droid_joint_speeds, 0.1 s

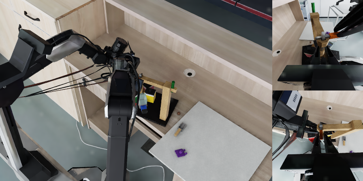R joints 42 124 -71 -23 -26 11, 447 -39 243, 79 19 -58, 24 -97 2, 11. L joints -23 153 -110 -14 -58 34, 483 -28 196, 5 -96 -27, -100 -5 0, 13. Camera -151 -547 1073, 50 43 -75, 65 -76 0

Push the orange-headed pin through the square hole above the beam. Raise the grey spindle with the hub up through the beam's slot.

[0.00, 0.01, 0.00, 0.00, 0.00, 0.00, 0.79, 0.00, 0.03, -0.03, 0.04, -0.02, 0.02, 0.78]
